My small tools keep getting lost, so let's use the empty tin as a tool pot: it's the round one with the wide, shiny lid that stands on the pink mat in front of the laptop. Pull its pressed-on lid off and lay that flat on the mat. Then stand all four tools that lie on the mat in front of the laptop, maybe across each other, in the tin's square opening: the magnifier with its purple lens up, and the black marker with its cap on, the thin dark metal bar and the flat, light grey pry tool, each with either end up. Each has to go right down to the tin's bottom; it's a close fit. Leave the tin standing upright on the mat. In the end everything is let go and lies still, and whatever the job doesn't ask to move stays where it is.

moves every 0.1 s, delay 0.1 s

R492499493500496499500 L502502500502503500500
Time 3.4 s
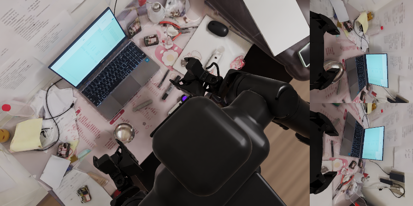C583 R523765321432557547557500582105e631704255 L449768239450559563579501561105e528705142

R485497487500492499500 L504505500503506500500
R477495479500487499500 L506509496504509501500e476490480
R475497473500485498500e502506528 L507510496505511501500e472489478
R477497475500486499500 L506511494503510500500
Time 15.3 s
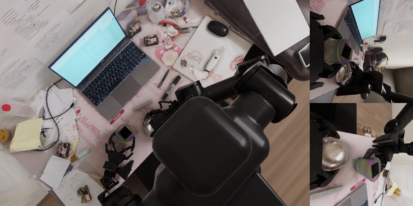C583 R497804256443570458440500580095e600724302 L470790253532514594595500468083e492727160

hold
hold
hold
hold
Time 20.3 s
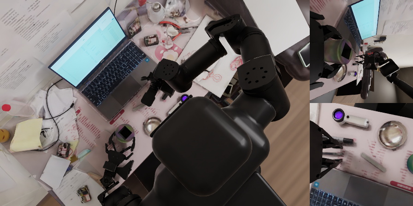C583 R509801308500600499413500548035e575707333 L470790253532514594595500468083e492727160

R500506500
R500507499
R500505500
R500502500501500500465
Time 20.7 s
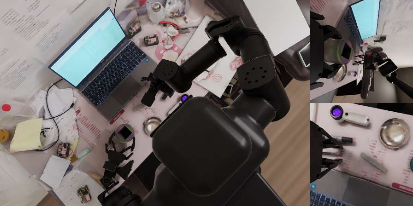C583 R509803308500600499413500548035e575708332 L470790253532514594595500468083e492727160

R500501500501500500465
R502502498500500499477
R504501498499500499493
R503500499500500500493
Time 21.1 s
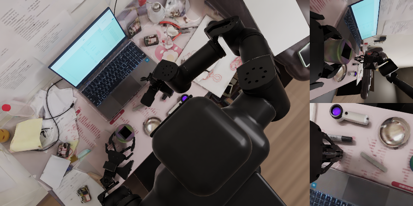C583 R508803308500600500413500549009e574708332 L470790253532514594595500468083e492727160

R503500499500500500493
hold
hold
hold
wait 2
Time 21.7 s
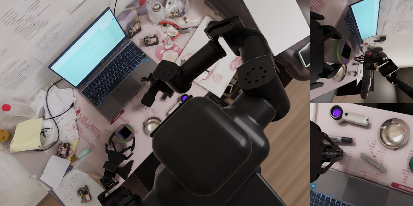C583 R508803308500600500413500548009e575708332 L470790253532514594595500468083e492727160

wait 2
R500495500
R499490500
R495478494495502506493
R492468489490504512493
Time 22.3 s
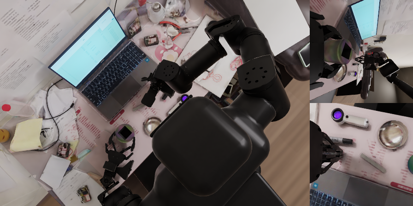C583 R509800307499600499413499549009e576708333 L470790253532514594595500468083e492727160

R490465483487506515493
R488466479487506515493
R487468474487505515493
R486470473487505515493
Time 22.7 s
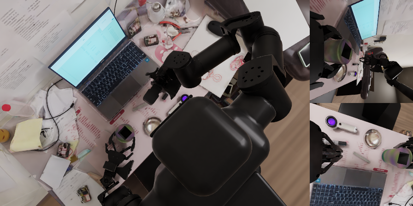C583 R505789301481597485417492555009e587705333 L470790253532514594595500468083e492727160

R486472472487506515493
R485473472487506515493
R485475470486505515493
R485477470487505515493
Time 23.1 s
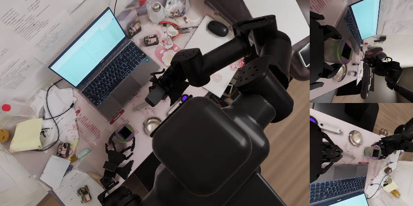C583 R498776288456584468425485564009e598705330 L470790253532514594595500468083e492727160

R486478470487506514493
R486478469486506514493
R485480470487505514493
R485482470488505513493
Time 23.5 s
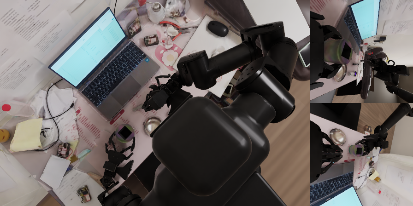C583 R491766276437566459434482573009e604707325 L470790253532514594595500468083e492727160

R490489480492503508493
R490489480491503509493e505512482
R484485477489505512493e504516478
R489490480491504508493
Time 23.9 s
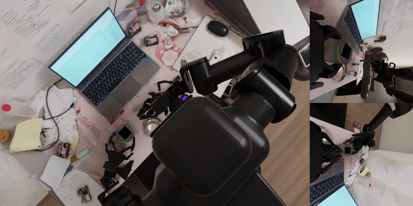C583 R486760267426549455441483578009e606711319 L470790253532514594595500468083e492727160

R489491479492503508493
R484488475490504512493
R488491478491503509493
R489496480492503508493
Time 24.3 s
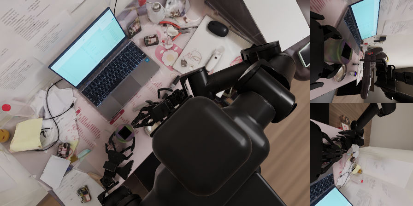C583 R481755258417532453447485583009e606717311 L470790253532514594595500468083e492727160

R485493480492504509493
R486494478491503508493
R492497488495502505493
R492501492497502504493
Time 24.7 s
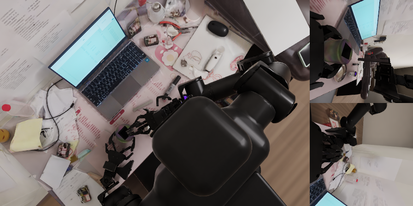C583 R476752252413518454452488587009e603721304 L470790253532514594595500468083e492727160

R490501491496502504493
R490501490496501504493
R492502492497501503493
R493501494497501503493
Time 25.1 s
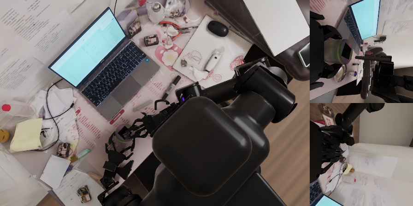C583 R473753248411511456455490589009e600725300 L470790253532514594595500468083e492727160

R493500494497501503493
R494501495498501503493
R494500495498501503493
R494500496
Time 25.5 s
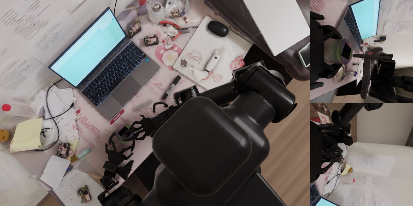C583 R470753246410506457456491590009e598727297 L470790253532514594595500468083e492727160

R496500497
R498499499
hold
hold
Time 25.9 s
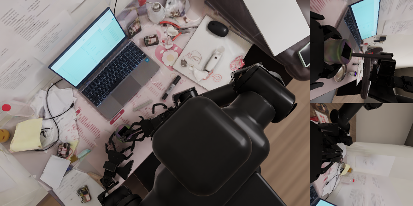C583 R470753245410505457457491590009e597727296 L470790253532514594595500468083e492727160

hold
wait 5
R499503500
R498506500
R499515500
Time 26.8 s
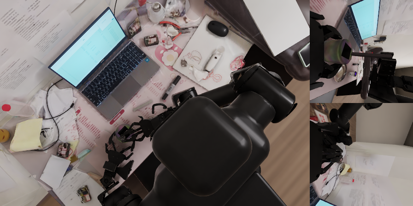C583 R469753245410504457457491590009e596728295 L470790253532514594595500468083e492727160

R499523500
R500530500
R500531500
R500521500
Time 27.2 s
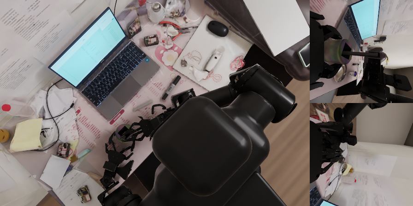C583 R469762245410504457457491590009e593729293 L470790253532514594595500468083e492727160

R500518500
R500516500
R501519499
R501511499
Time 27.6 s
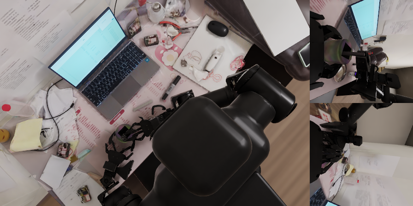C583 R469769246410504458457491590009e590730291 L470790253532514594595500468083e492727160

R500509499
R500509500
R500510500
R500509500
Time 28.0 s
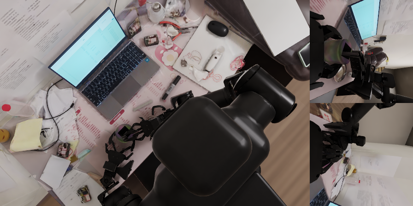C583 R469772245410504458457491590009e588731290 L470790253532514594595500468083e492727160

R500508499
R500508499
R501508499
R500505500499500500514
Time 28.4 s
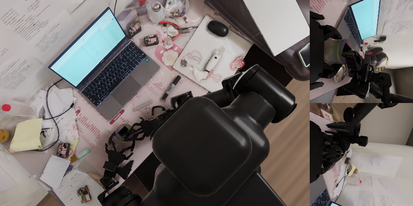C583 R469776245410504458457491590009e586732289 L470790253532514594595500468083e492727160

R500502500499500500512
R500500499500500500509
hold
hold
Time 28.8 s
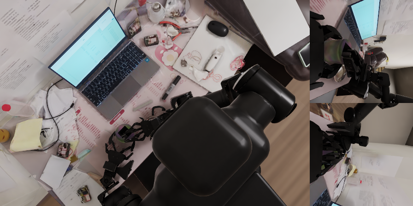C583 R469777245410504458457491590019e585732289 L470790253532514594595500468083e492727160

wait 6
R505499503
R509497506
R512498511502500494500
R513498515505500488500
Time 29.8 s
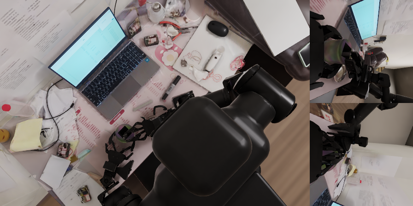C583 R471777246410506457457492590019e588731290 L470790253532514594595500468083e492727160

R512495516507500485500
R510494516508500484500
R507494516507500484500
R504495517507501484500
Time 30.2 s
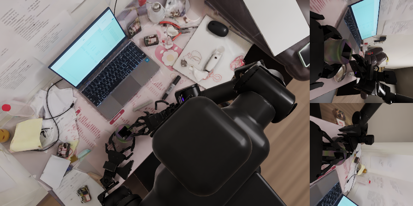C583 R476778253414531460456493589019e598726299 L470790253532514594595500468083e492727160

R502496517508501483500
R501496518508500484500
R499497518508500484506
R498499519508500484506
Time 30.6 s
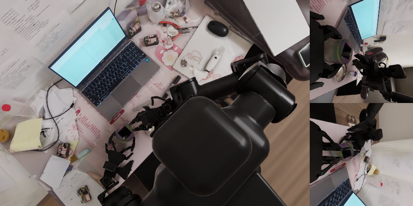C583 R478778258424554464455495589019e599724303 L470790253532514594595500468083e492727160

R496498518508500485507
R495499518508501484500
R495500517508501484505
R493499516508500485500
